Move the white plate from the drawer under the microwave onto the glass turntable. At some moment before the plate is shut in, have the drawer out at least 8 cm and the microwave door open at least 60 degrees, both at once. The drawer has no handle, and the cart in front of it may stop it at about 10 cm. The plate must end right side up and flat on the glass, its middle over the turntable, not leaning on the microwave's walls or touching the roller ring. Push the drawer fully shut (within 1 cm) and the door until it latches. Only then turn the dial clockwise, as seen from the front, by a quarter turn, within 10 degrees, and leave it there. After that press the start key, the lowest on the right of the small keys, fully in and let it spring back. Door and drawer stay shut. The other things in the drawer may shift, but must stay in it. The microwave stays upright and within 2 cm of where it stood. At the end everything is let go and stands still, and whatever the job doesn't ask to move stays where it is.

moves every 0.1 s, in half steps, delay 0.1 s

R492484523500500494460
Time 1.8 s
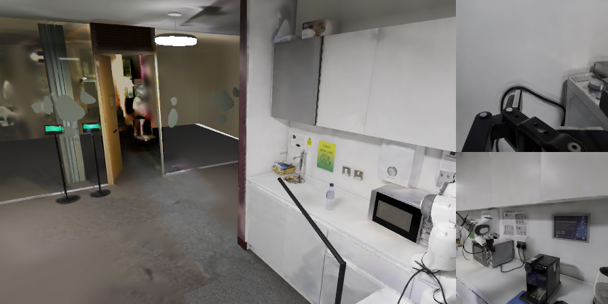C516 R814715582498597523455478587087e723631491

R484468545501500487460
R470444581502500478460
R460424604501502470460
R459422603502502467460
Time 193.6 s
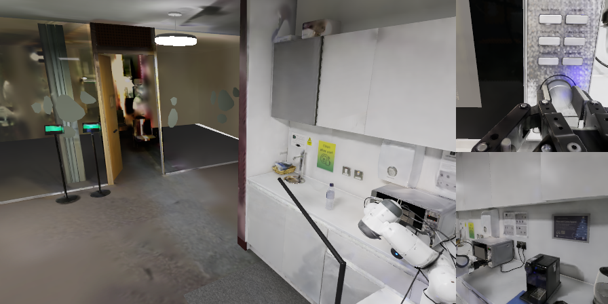C516 R812742621586499551551500414030e682668542

hold
hold
R500504500520500513490
R500504500543500526490
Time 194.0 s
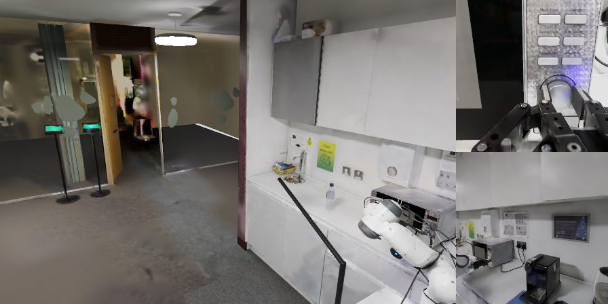C516 R812742621586499551551502414030e682668542

R500504500577500547490
R500502500600498561490
R500502500617498571490
R500502500626498577490
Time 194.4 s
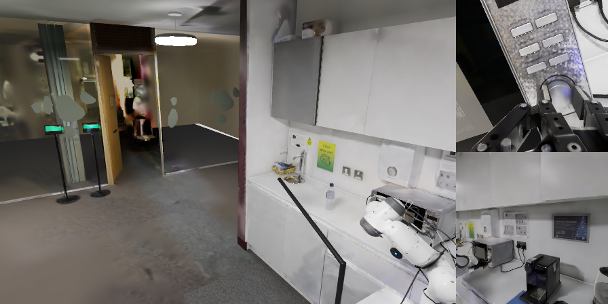C516 R812742621587499550545545423030e686664541

R498502501626498577490e599414484
R498502501625496575490e597420483
R499502503608496564490
R499502503591496556490
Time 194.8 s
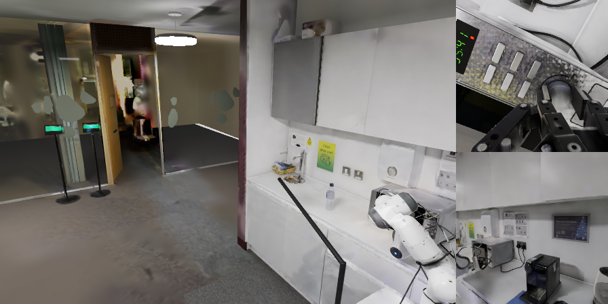C516 R812742620587500549518593469030e695655540

R499502503559496534490
R499500503533494519490
R499500503516494509490
R499500503508494503490
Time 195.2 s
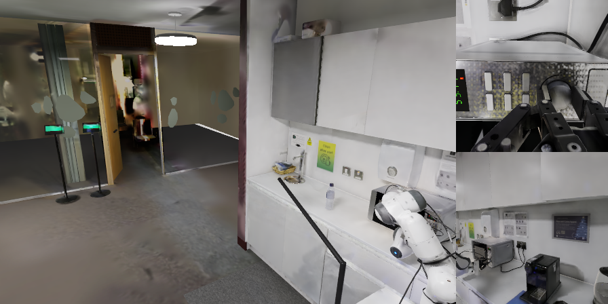C516 R812742620587500549500600498030e702650539

R499500503503494501490
hold
hold
hold
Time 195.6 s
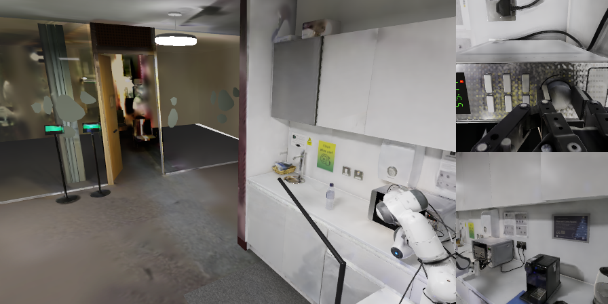C516 R812742620587501550499600501030e703649539

hold
hold
hold
hold
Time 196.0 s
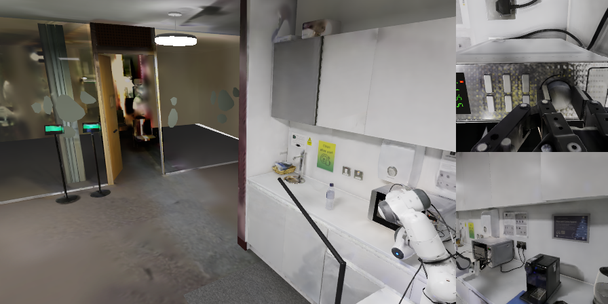C516 R812742620586501551498600502030e705648538

hold
R499500503500500500514
R499500503500500500514
R499500503500500500514
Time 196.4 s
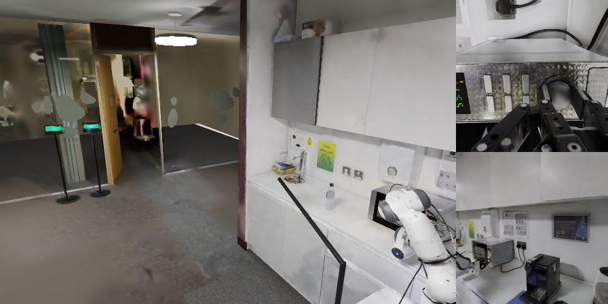C516 R812742620586501551498600501032e705648538

R501500502500500500508
hold
R504498499
R504498499
R504498499
R504498499
R504498499
R504498499
R485498489
R465498477
R462480466503500492460
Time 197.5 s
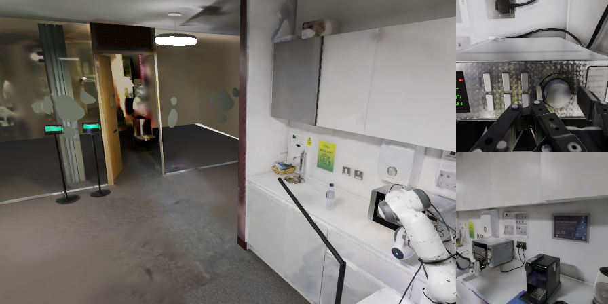C516 R811743620586501551498600501044e705648538

R465460456505502485460
R487446458508504482460
R507442463508504482468
R519456477506504487477
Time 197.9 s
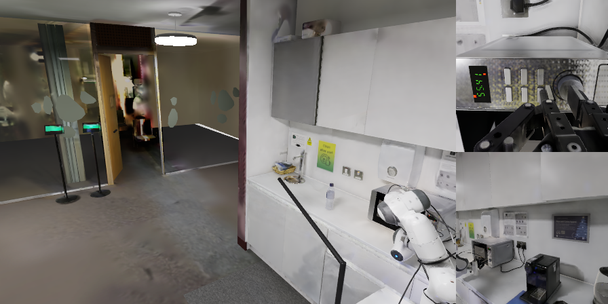C516 R808737617585493552505600505018e702647534

R523472488503504492486
R519484499500502496495
R517492504
R515494505
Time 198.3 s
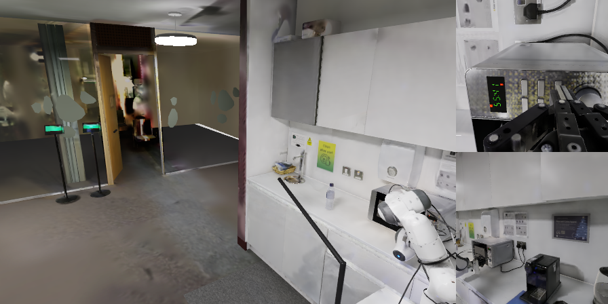C516 R811732616586489551509599507000e702646533

R513496506
R509498505
R507500506
R505502507
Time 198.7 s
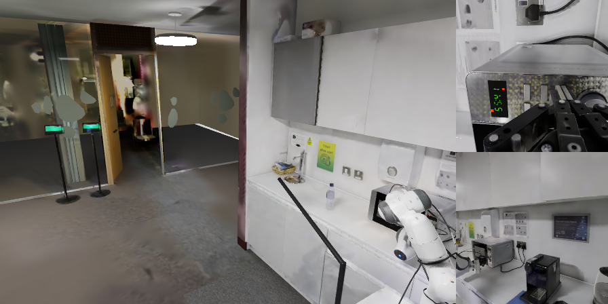C516 R813731616586488550510599507000e702647534

R505504507
R507506506
R507506508
R508508510
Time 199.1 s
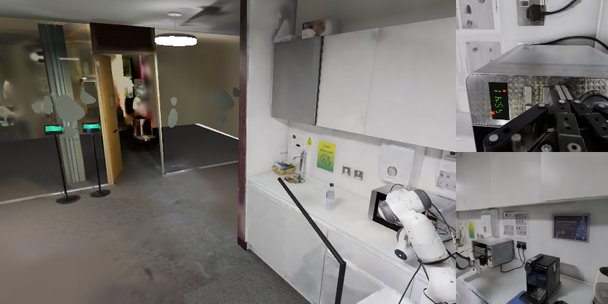C516 R814731616586488550510599507000e703647534

R506508510
R506508509
R504508509
R503506507
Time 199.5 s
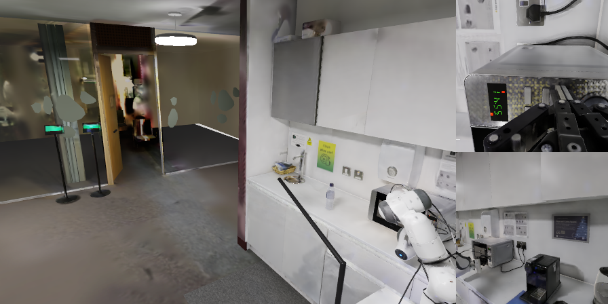C516 R815731617586488550510599507000e703647535

R505506507
R505506507e494510511
R505506507
R505504507
R505502507
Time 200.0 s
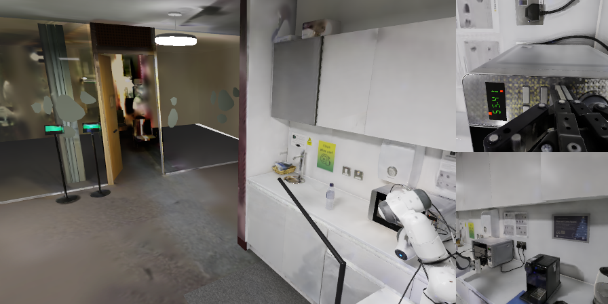C516 R814732617586488550510599507000e703647535

R506502504
R506500504
R506500504
R506500504
R506500504
R506500504
R506500504
R506500504
R490502496
R472506485
R456508477
R443508467
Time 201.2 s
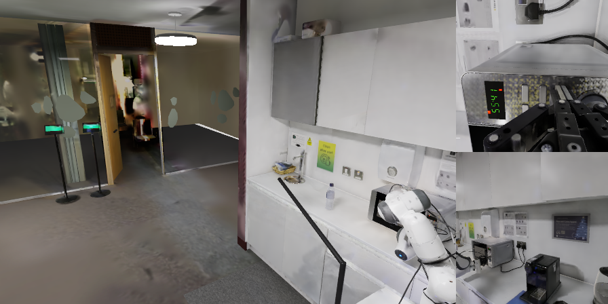C516 R814732617585488551510599507000e703647535

R443508460
R453502458
R462500459499504498540
R469496461499504496540
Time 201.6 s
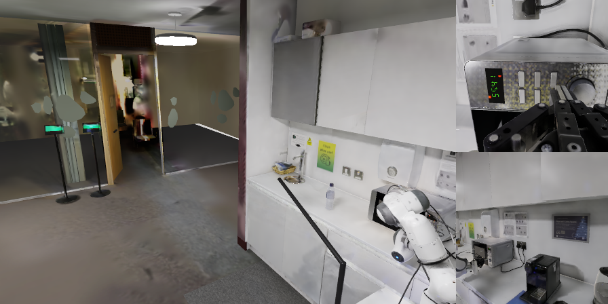C516 R807734616585489552509599507000e700647532

R472496462499506496540e489490468
R474496463499506496540
R473496466499506496540
R475496465499504496540
